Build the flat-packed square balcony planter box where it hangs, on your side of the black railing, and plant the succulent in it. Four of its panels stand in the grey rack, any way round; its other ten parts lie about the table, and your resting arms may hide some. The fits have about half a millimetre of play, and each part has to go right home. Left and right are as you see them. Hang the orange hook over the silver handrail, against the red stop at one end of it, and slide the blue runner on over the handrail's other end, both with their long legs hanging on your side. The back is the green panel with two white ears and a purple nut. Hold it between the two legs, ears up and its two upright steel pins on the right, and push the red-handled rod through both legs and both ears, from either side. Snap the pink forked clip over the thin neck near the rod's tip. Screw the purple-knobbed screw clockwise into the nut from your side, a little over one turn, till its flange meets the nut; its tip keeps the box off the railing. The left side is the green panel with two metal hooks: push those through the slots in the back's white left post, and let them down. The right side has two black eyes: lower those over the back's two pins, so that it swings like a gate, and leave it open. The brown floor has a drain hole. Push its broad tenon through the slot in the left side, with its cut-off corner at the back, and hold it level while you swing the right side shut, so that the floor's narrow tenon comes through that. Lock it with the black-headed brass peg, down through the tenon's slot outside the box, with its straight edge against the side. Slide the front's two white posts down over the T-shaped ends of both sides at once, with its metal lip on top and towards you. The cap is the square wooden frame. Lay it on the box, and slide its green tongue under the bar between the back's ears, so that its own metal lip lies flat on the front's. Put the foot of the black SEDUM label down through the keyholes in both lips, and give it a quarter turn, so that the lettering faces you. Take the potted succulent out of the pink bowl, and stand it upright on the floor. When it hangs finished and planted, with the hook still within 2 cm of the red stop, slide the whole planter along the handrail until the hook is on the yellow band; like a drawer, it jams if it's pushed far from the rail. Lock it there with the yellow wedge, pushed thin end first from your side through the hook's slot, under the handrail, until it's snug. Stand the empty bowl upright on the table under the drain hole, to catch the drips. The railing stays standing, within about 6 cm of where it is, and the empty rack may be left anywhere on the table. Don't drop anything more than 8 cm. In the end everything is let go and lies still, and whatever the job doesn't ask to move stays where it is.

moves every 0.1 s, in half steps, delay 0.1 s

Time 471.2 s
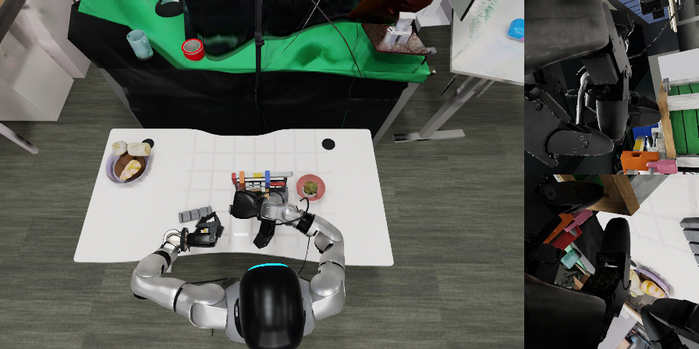C564 R485729329494591541401498490019e547703297 L459721316531504595413461530002e424686267

R546452492504490517510
R557462485508478515514
R553466471515468513513
R540488455515462507514
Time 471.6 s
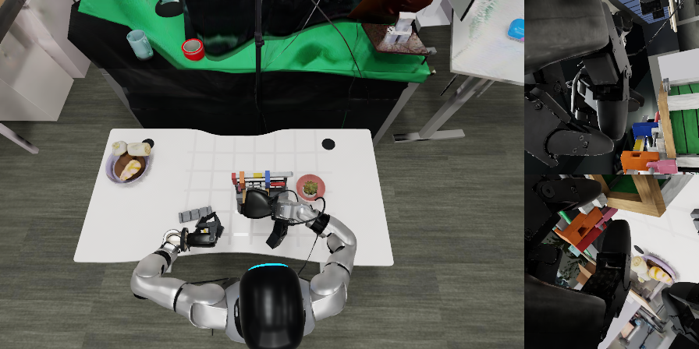C564 R493722328484588544402491482025e555701294 L459721316531504595413461530002e424686267

R525508445512458502512
R525530442503464503514
R535546446495474503512
R538550451489482504509
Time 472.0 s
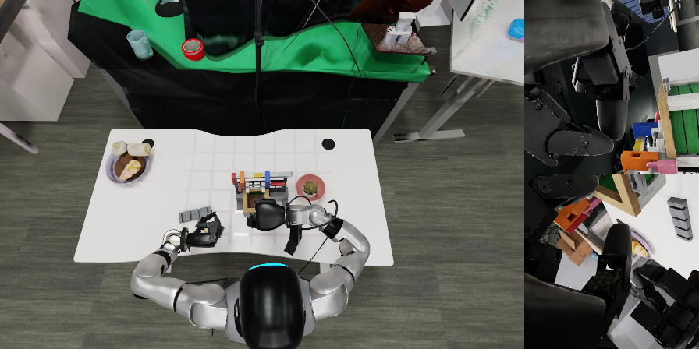C564 R499724320472586543408489461033e563699290 L459721316531504595413461530002e424686267

R548544464488494508510
R560542475485504511509
R568542481484512513508
R569534490487518513510
